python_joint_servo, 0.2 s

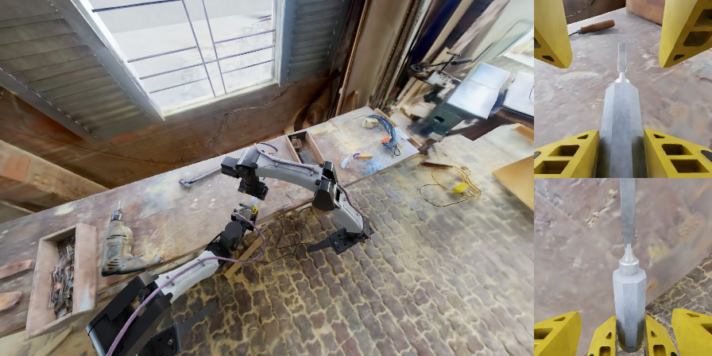R joints 45 137 133 -86 -1 92, 329 -106 112, -1 1 -100, -74 -68 0, 62. L joints -64 130 69 42 -17 -5, 293 -73 71, 65 -70 -30, -73 -68 0, 29. Camera 62 -41 724, 45 -22 -87, -44 -90 0
right.servo_j([0.777, 2.386, 2.318, -1.498, -0.011, 1.600])
right.gripper.move(0.062)
left.servo_j([-1.124, 2.268, 1.203, 0.739, -0.292, -0.095])
left.gripper.move(0.029)

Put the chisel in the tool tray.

right.servo_j([0.791, 2.402, 2.320, -1.495, -0.007, 1.616])
left.gripper.move(0.000)
